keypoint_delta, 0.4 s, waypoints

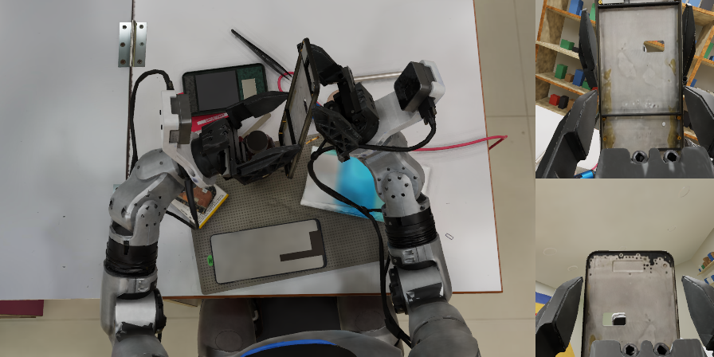R 46 614 248, -57 -80 22, -15 35 92, 83. L 20 672 220, 89 -37 27, 13 -37 -92, 73. Camera 905, 0 97 23, 100 0 0

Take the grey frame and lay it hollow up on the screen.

R533533493500498495498501503 L499499499498504513500495491
